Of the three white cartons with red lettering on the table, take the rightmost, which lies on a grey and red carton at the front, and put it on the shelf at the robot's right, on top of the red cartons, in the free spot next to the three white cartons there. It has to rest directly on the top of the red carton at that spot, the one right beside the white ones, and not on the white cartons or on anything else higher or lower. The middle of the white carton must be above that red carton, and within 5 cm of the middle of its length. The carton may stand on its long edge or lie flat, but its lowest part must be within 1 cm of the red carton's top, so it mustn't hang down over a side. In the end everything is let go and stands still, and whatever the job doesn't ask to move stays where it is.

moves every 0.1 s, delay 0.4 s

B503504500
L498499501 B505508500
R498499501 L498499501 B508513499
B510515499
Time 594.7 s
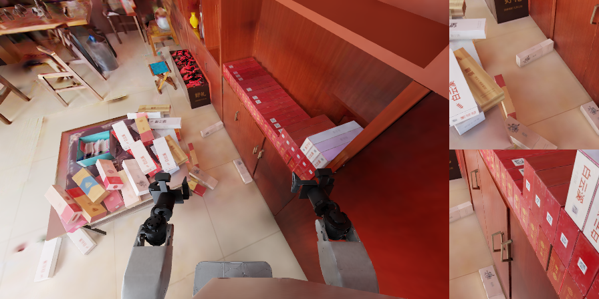C555 R577651328501535594600497500089e568642169 L449655325499540592600500501089e455641166 E500555

B511517499
B511517499
B511517499
B511517499
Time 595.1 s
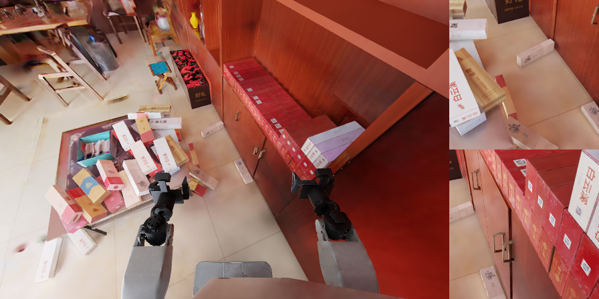C555 R577651328501535594600497500089e568642169 L449655325499540592600500501089e455641166 E500555

B511516499
B511516499
B511516499
B511517499
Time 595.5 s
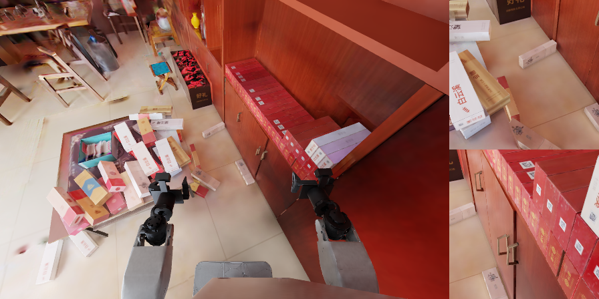C555 R577651328501535594600497500089e569642169 L449655325499540592600500501089e455641166 E500555

B511517499
B511517499
B511517499
B511516499
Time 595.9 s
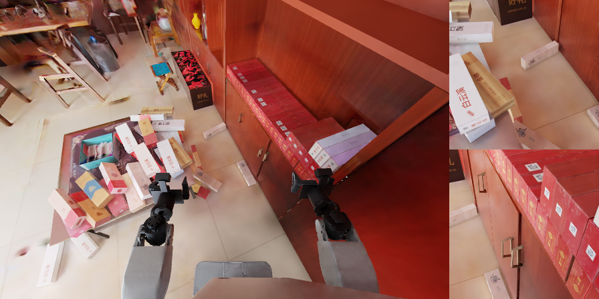C555 R577651328501535594600497500089e569642169 L449655325499540592600500501089e455641166 E500555

B511516499
B511516499
B511516499
B511517499
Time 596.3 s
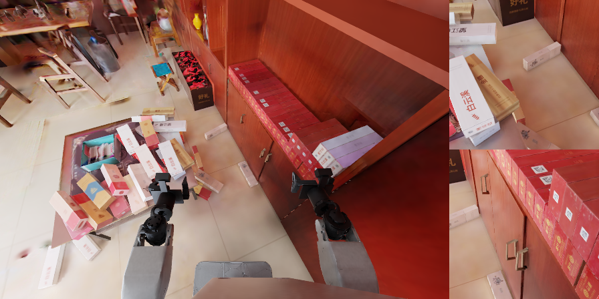C555 R577651328501535594600497500089e569642169 L449655325499540592600500501089e455641166 E500555

B511517499
B511517499
B511517499
B511516499
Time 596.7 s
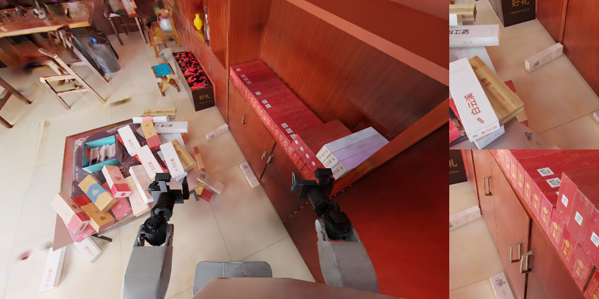C555 R577651328501535594600497500089e569642169 L449655325499540592600500501089e455641166 E500555

B511516499
B511516499
B511517499
B511517499
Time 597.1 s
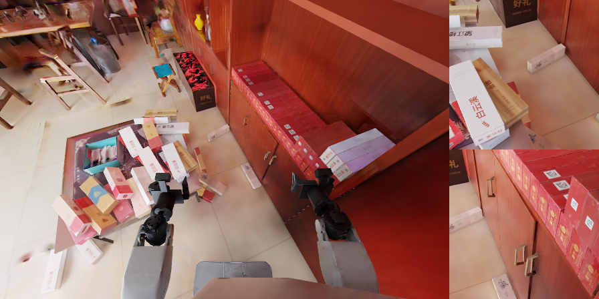C555 R577651328501535594600497500089e569642169 L449655325499540592600500501089e455641166 E500555

B511517498
B511517498
B511516499
B511516499
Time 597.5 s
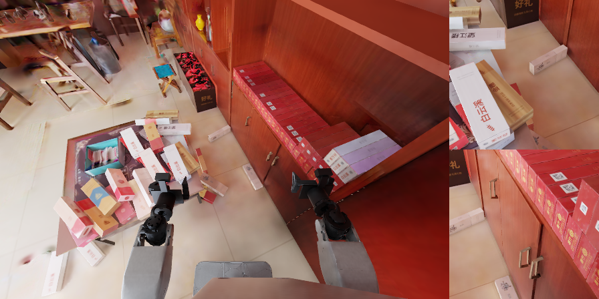C555 R577651328501535594600497500089e569642169 L449655325499540592600500501089e455641166 E500555

B511516499
B511517499
B511517499
B511517499
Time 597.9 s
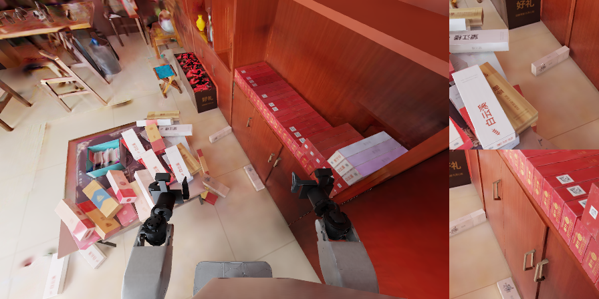C555 R577651328501535594600497500089e569642169 L449655325499540592600500501089e455641166 E500555

B511517499
B511516499
B511516499
B511516499
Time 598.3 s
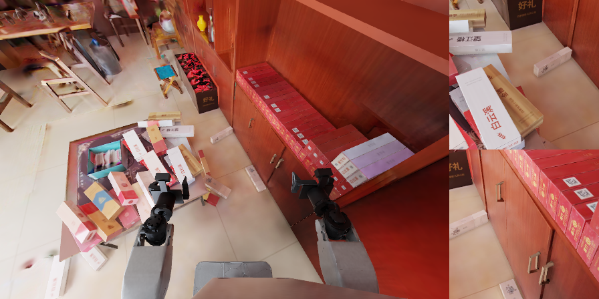C555 R577651328501535594600497500089e569642169 L449655325499540592600500501089e455641166 E500555

B511517499
B511517499
B511517499
B512517499
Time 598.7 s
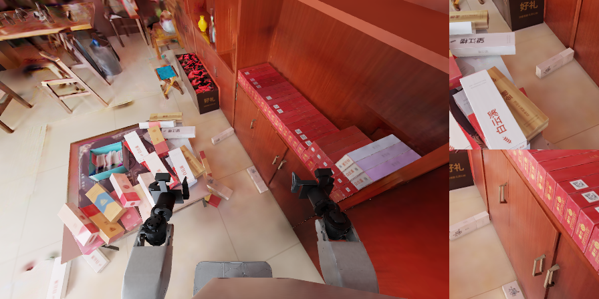C555 R577651328501535594600497500089e568642169 L449655325499540592600500501089e455641166 E500555

B511516499
B511516499
B511516499
B511517499
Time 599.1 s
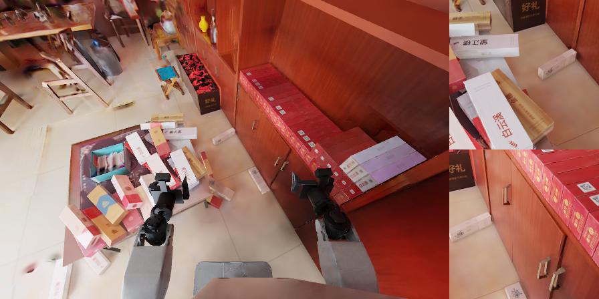C555 R577651328501535594600497500089e569642169 L449655325499540592600500501089e455641166 E500555

B511517499
B511517499
B511517499
B511517499
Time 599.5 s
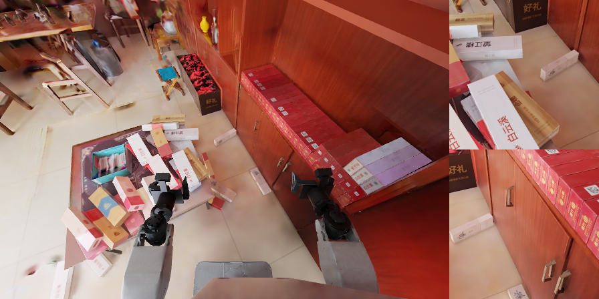C555 R577651328501535594600497500089e569642169 L449655325499540592600500501089e455641166 E500555

B511517498
B511516498
B511516499
B511516499
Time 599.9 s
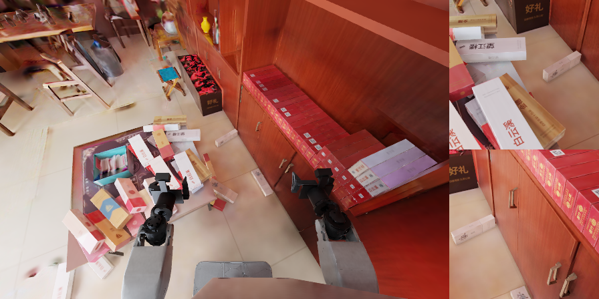C555 R577651328501535594600497500089e569642169 L449655325499540592600500501089e455641166 E500555

B511517499
B511517499
B511517499
B512517499
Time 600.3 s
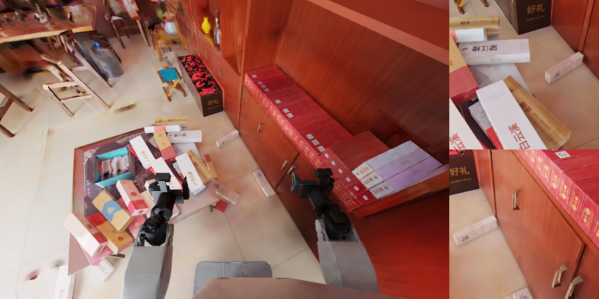C555 R577651328501535594600497500089e568642169 L449655325499540592600500501089e455641166 E500555

B511516499
B511516499
B511516499
B511517499
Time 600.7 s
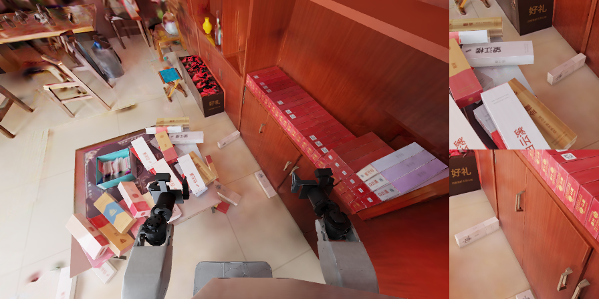C555 R577651328501535594600497500089e569642169 L449655325499540592600500501089e455641166 E500555

B511517499
B511517499
B511517499
B511516499
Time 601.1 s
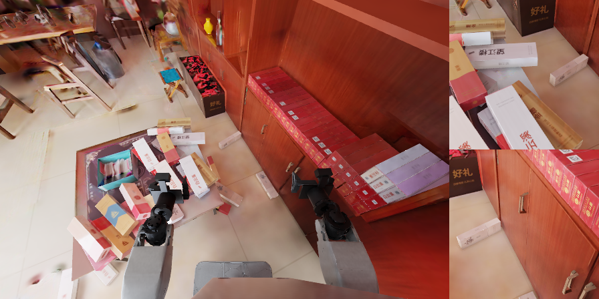C555 R577651328501535594600497500089e569642169 L449655325499540592600500501089e455641166 E500555

B511516499
B511516499
B511517499
B511517498
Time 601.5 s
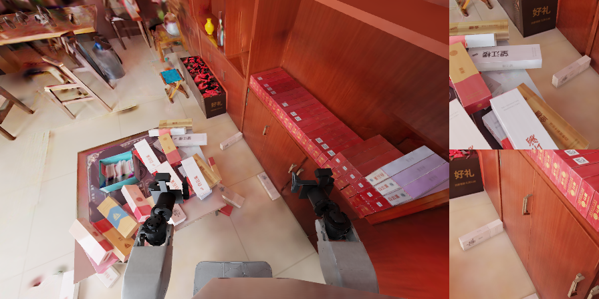C555 R577651328501535594600497500089e569642169 L449655325499540592600500501089e455641166 E500555

B511517498
B511517499
B511517499
B511517499
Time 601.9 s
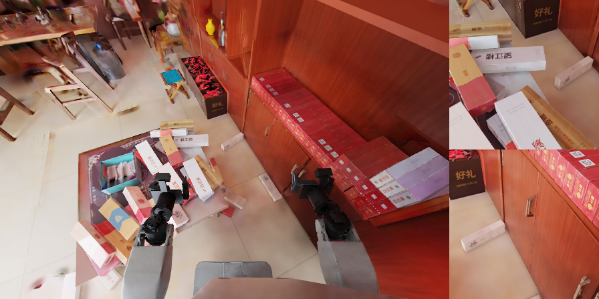C555 R577651328501535594600497500089e569642169 L449655325499540592600500501089e455641166 E500555

B511516499
B511516499
B511516499
B511517499
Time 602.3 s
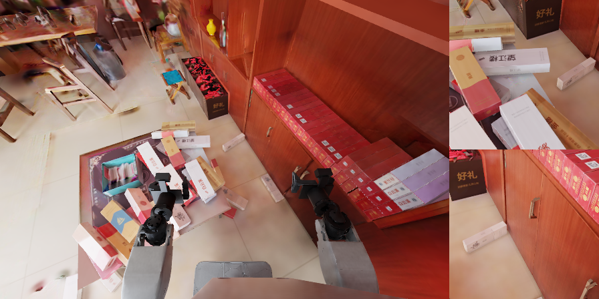C555 R577651328501535594600497500089e569642169 L449655325499540592600500501089e455641166 E500555

B511517499
B511517499
B511517499
B511516499
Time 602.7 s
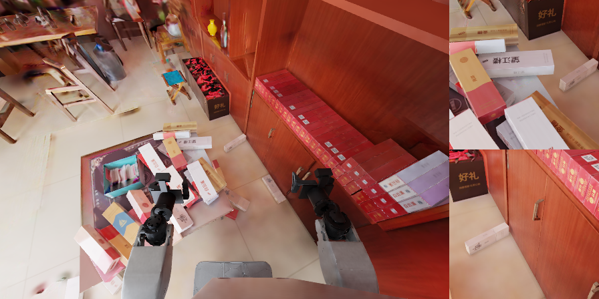C555 R577651328501535594600497500089e569642169 L449655325499540592600500501089e455641166 E500555

B511516499
B511516499
B511517499
B511517499
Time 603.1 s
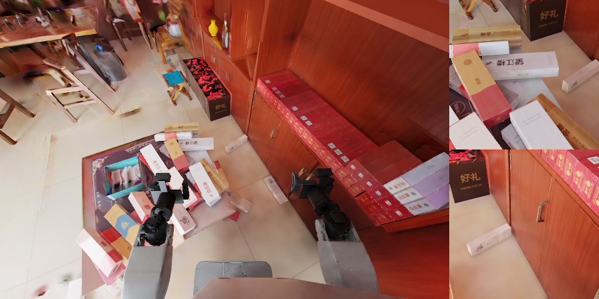C555 R577651328501535594600497500089e569642169 L449655325499540592600500501089e455641166 E500555

B511517499
B511517499
B511516498
B511516498
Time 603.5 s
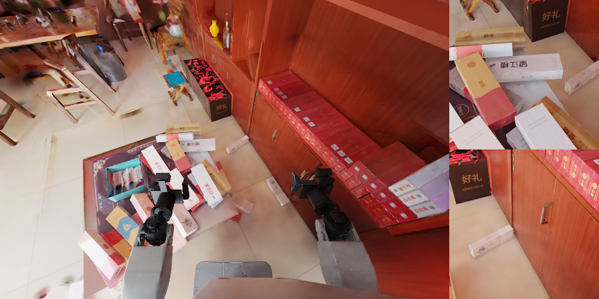C555 R577651328501535594600497500089e569642169 L449655325499540592600500501089e455641166 E500555

B511516499
B511517499
B511517499
B511517499
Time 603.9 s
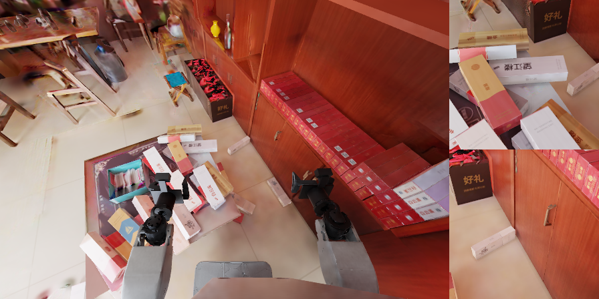C555 R577651328501535594600497500089e569642169 L449655325499540592600500501089e455641166 E500555

B509513499
B506508500
B503504500
hold
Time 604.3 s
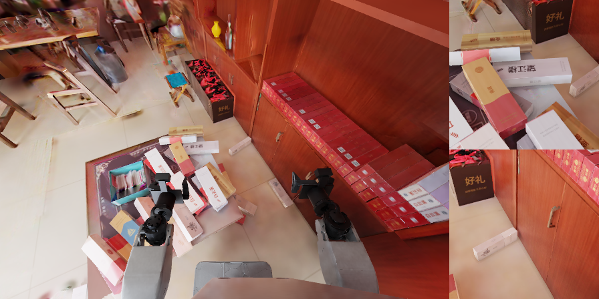C555 R577651328501535594600497500089e569642168 L449655325499540592600500501089e456641166 E500555

hold
hold
E370498
E370498
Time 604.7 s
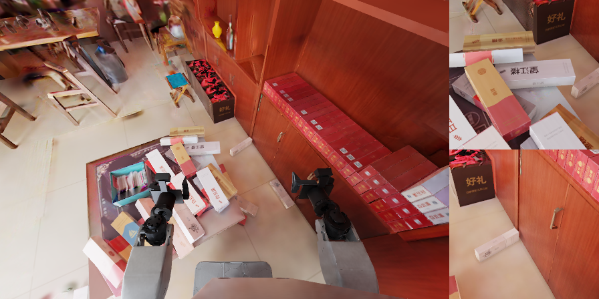C555 R577651328501535594600497500089e569642169 L449655325499540592600500501089e455641166 E493555

E404498
E470498
hold
hold
R493512495503496496500 L499510507498499499460
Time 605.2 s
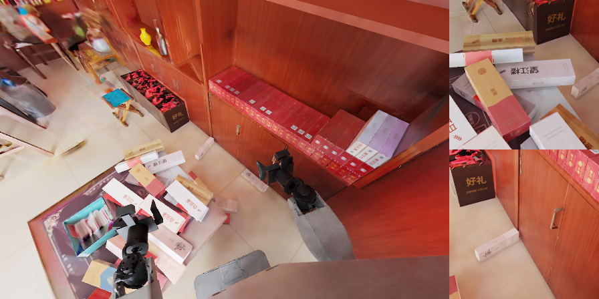C555 R531651347460535585590497544089e593642200 L416655288459540582590500545089e492641149 E479555

R486524491506491492500 L497520514497497497460
R487527490505491492500 L497519515497497497460
R490529491505492491500 L498517516497497497460
R487528491507491490500 L496521517496497497462e492508518
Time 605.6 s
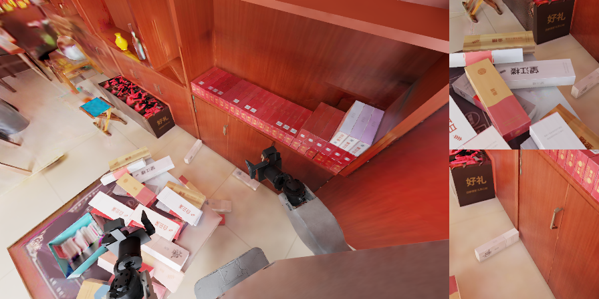C555 R529651347459533585589495545089e595642201 L416656288459540582589501545075e492642150 E474555

R486523490506491493500 L497518515497498497478e490506514
R489525492505492492500 L497518516498498497500
R486527491507491490500 L495520516497497498500
R487523491506491492500 L497518514497497498500
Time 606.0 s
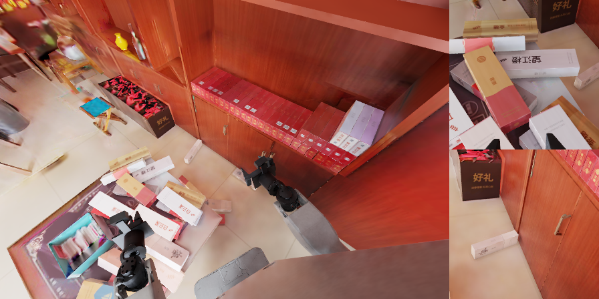C555 R523662342452531582582481554089e601641202 L415665294456546577587499549003e492644157 E474555

R488525493506491492500 L498518516497497497500e492506518
R487526493507491491500 L497521517496497497500e489506519
R487522494506492493500 L497517515497499497500
R487523493506492493500 L495517515497498498500
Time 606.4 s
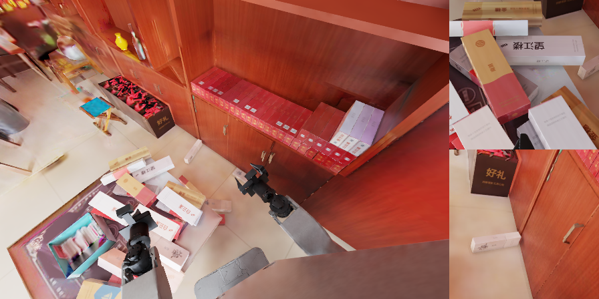C555 R517673337446531578571468562089e606640206 L414674299456551574585498552000e490647164 E474555

R485526492507490491500 L495520516497496497500
R487522494506492492500 L498520514497497497500e492504518
R488523494506492492500 L499517517497498497500e489504517
R485526492507491491500 L496520517496498497500
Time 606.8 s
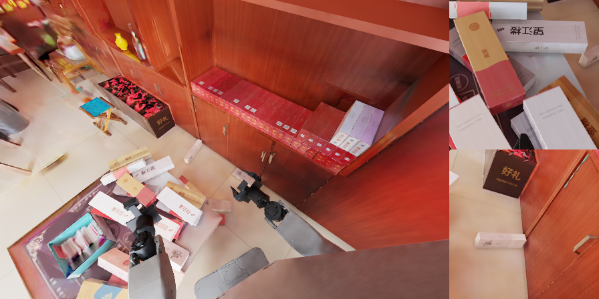C555 R512681334441530575560455566089e609641210 L413680305456555571584498554000e487649171 E474555

R487523494506492493500 L493518514496497498500
R488523495506492493500 L496517516497497497500
R486526493507490491500 L498521517497497496500e489502521
R488522495506492492500 L499518515497497497500e487502516
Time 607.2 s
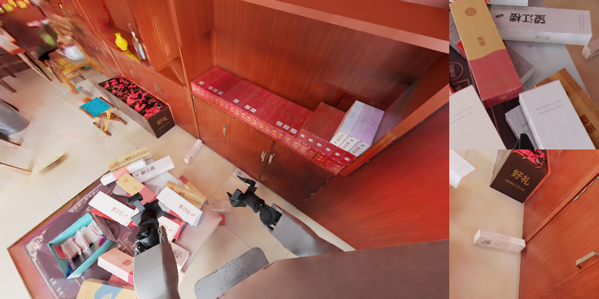C555 R505693330435532569544442568089e610642216 L412690311455562565581497558000e485650179 E474555

R488522495506492492500 L497517516497498498500
R485526492508490491500 L493520516496497498500
R487522494506492493500 L495517515497498498500
R488523496506492493500 L499516518498498497500e489500521
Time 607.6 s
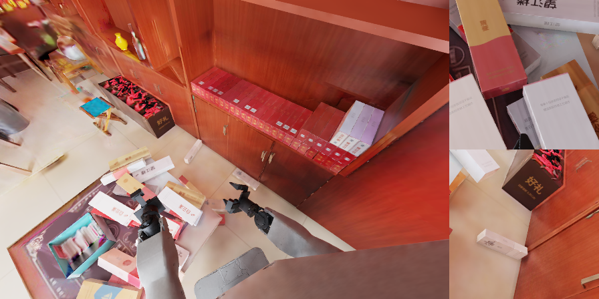C555 R499701327431534564531434568089e610643221 L413698317457567561579495561000e483651186 E474555

R486525495508491492500 L498520518497497496500e487500523
R487523494506492493500 L498519514497498497500
R487522495505492493500 L493516515497497499500
R484525494507491491500 L494518518497496498500
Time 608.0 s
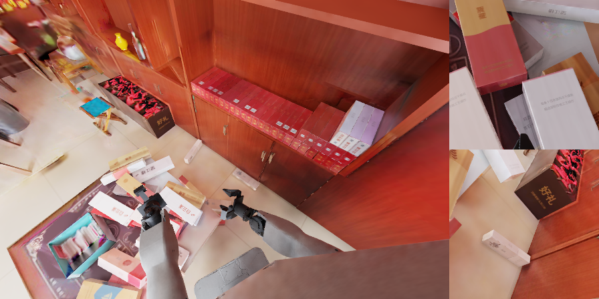C555 R494710323428535560516425564089e608645227 L410704321456570556576497565000e480651194 E474555

R486522495506492492500 L499518516497497497500e488498523
R486521496506492493500 L499515519497498497500e485497522
R484525494507491492500 L495519518497498497500
R486523495506492493500 L491517513497497498500
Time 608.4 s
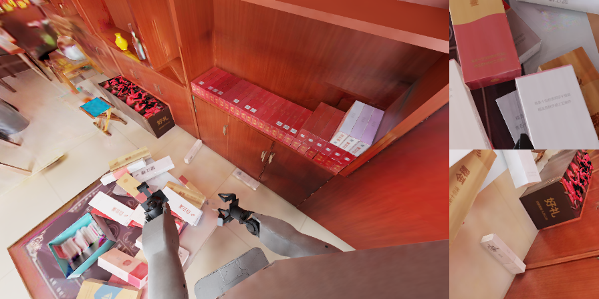C555 R488721319425539553498419558089e605646232 L409714326456575550574498568000e477651202 E474555

R484521495506493493500 L494515516497497498500
R483525493507491491500 L499520519497497497500
R485522495506493492500 L501518518497498496500e487493526
R485521496506493493500 L499514518498498497500e484492526
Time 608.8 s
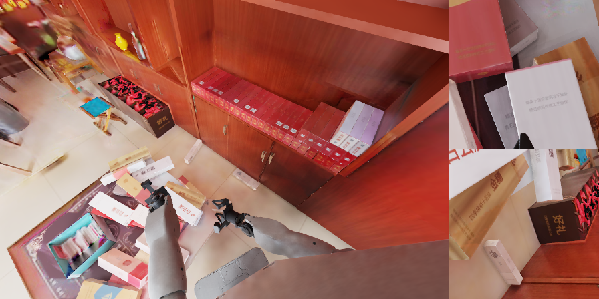C555 R483731315423543547483415550089e600648238 L407722332458579544571498570000e473649212 E474555

R486522496506492493500 L493515516497497498500
R486523496505492493500 L491516513496497499500
R490511500503496496500 L496507510
R492508500503497497500 L502505510499499498500
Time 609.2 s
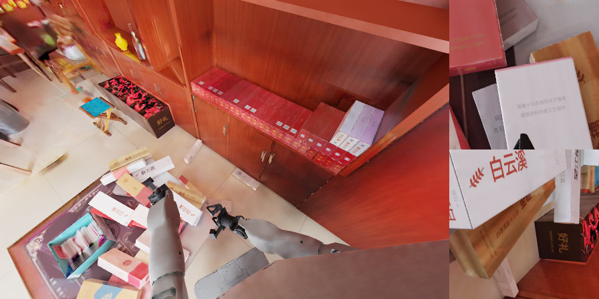C555 R477739312423547542469414540089e593649243 L409729338461583541569497572000e470647222 E474555

R493509498504497497500 L502508510e490493514
R494512496503496496500 L502511507499499498500e488493514
R493508497502497497500 L496505507499499499500
R493506500502498498500 L492503504
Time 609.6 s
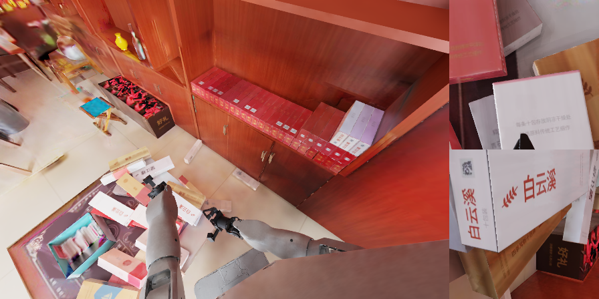C555 R473747310423551538459414532089e588650246 L406734342461585536566499575000e465643231 E474555

R495506501502498498500 L494502505499499500500
R495506499502498498500 L498504504
R495505499502498498500 L499505504499499499500
R495505499502498498500 L499504505
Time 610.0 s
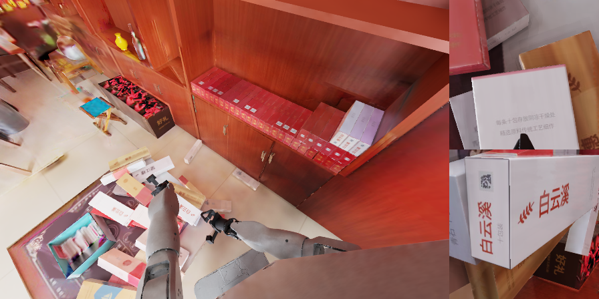C555 R471750308424553537455415528089e585650248 L407737344462586534566499575000e463641235 E474555

R497503500 L500501505
R499501501 L501498504e495498501
R500500502 L501499502e496500499
hold
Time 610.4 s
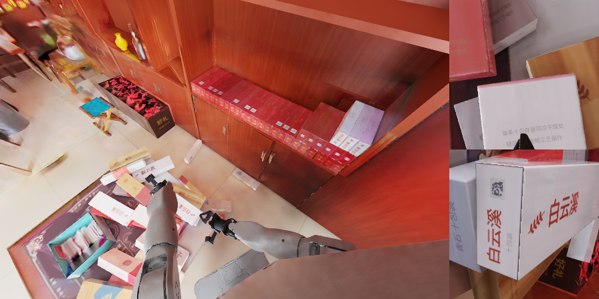C555 R470752307424554536452416525089e582650249 L405740344462587532565501576000e462640238 E474555

L496499499
L497498500
L498499500
L498500499
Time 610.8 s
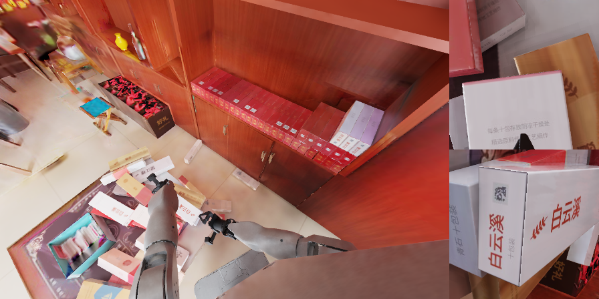C555 R469753307424554536451416524089e582650249 L407740346463587533565499576000e461639240 E474555

L498500499
hold
L498500499
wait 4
R497503500501500502500 L489507506499500500500
R495507500502500503500 L477515513498500499500
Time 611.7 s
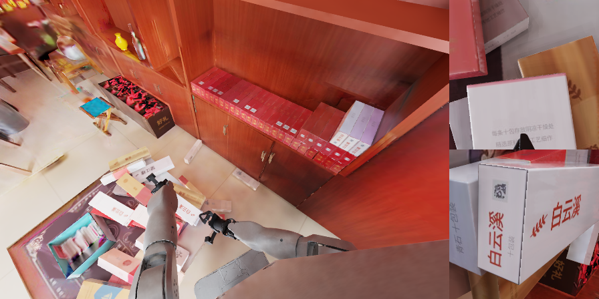C555 R469753308424554536451416524089e581650249 L406740346463587533565499576000e460637242 E474555

R495507499 L478509514e477465548
R494506499501500503500 L473506520499499499500e473458562
R494506501501500504500 L470505520501500499500e476479544
R498509500 L476508517500499499500e483496532
R501509500 L482507510e489505517
R505514500501500502500 L484512503498500500500
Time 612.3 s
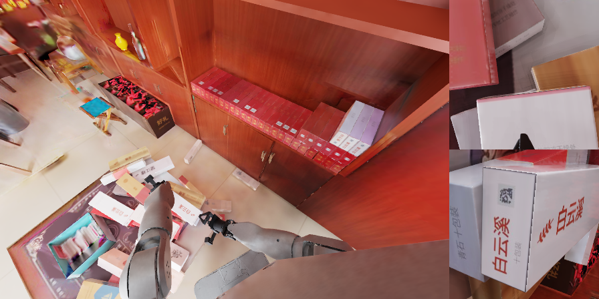C555 R468754308422551537454414522089e579652249 L400745347463588530564501577000e455631252 E474555

R505513500 L492517505
R502513501501501502500 L486518503
R501510501 L489517509500500498500e493519510
R502510500 L492511511e495518506
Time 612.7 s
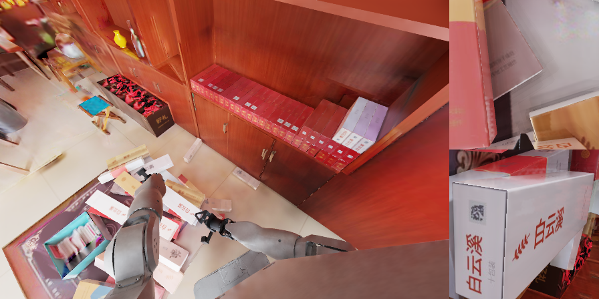C555 R465747308420547537458412520089e581651249 L392738354463588531564500577000e449620263 E474555

R501511500501500503500 L496519507501500499500
R502511501 L498520505499500500500
R501513501501500502500 L497528501500501500500
R502511500 L498524503499500499500
